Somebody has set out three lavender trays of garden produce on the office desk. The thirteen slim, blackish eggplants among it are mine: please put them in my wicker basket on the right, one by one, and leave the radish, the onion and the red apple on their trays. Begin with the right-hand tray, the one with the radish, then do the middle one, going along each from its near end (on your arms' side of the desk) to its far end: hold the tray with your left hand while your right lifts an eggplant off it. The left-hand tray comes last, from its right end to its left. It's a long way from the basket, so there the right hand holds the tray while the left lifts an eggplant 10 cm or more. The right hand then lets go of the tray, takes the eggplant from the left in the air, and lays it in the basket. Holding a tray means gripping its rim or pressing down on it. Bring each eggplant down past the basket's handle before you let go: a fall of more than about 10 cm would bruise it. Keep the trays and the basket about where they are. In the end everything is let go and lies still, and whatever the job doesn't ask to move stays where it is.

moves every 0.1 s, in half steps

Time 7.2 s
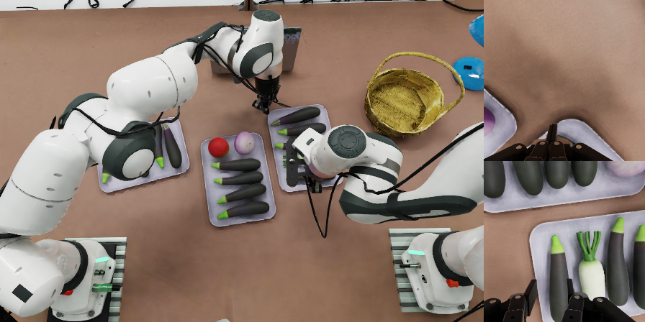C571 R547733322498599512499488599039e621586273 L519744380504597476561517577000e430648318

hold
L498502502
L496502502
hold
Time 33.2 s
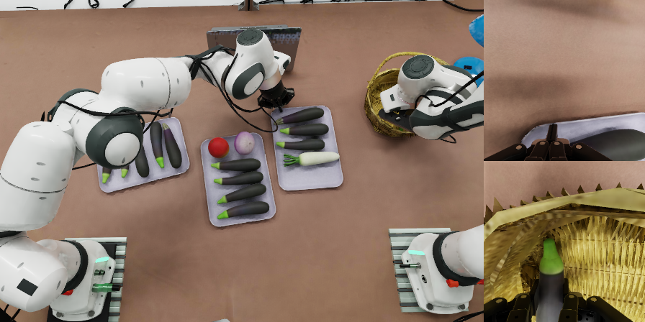C571 R643750376539592506426528561029e634596306 L533751387533594493594468511000e424646321

R498478496 L508514508
R494456494 L502514504
R486426491 L498514500
R478398489 L496514498
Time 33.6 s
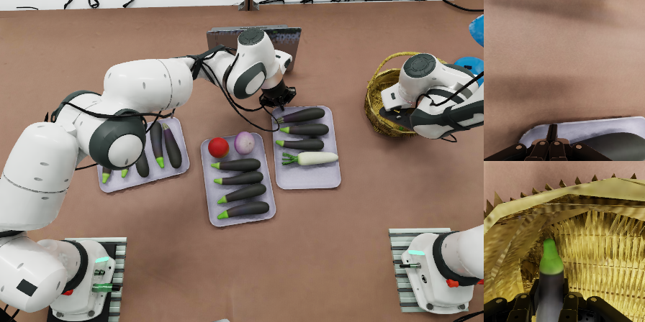C571 R643748378539592507426527562029e634595304 L534751388534594494594467511000e425647321

R475388483 L496514498
R467380477 L494514496
R461386470 L494514496
R459396466 L494514496
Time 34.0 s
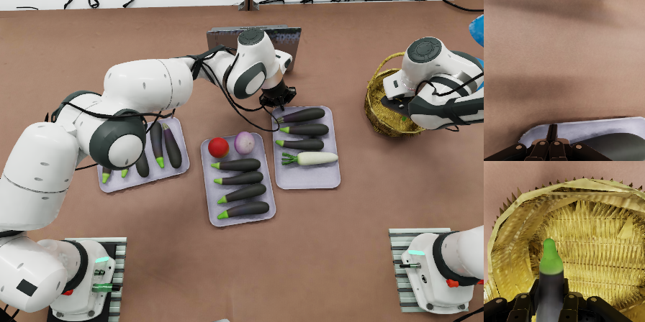C571 R639734380540592508426526562029e634590295 L534751388534594494594467511000e425647321

R467422465494498502490 L494514496
R466440459494498502490 L494514496
R464456455492500502490 L494514496
R462462453492500502490 L494514496
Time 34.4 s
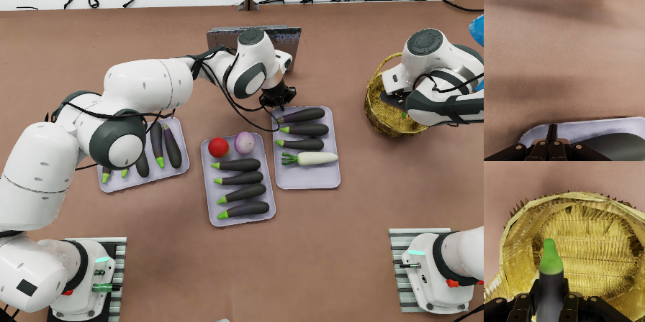C571 R634727379539592508426526562029e633588289 L534751388534594494594467511000e425647321

R462464455492500502490 L494514496
R468464459494498502490 L494514496
R472466459494498500490 L494514496
R476466459494500500490 L494514496
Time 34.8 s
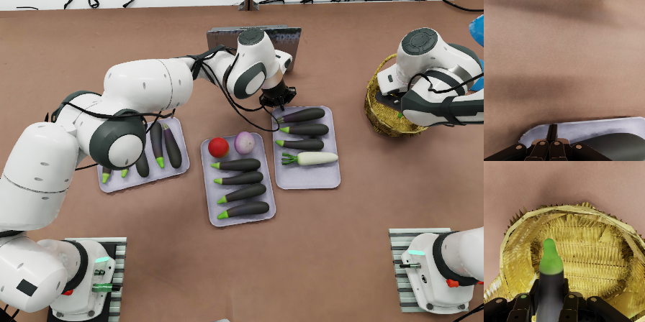C571 R631725378540591508426527562029e633588287 L534751388534594494594467511000e425647321

R476468459494500502490 L494514496
R476468459494502502490 L494514496
R477470461494500502490 L494514496
R483472461494500502490 L494514496
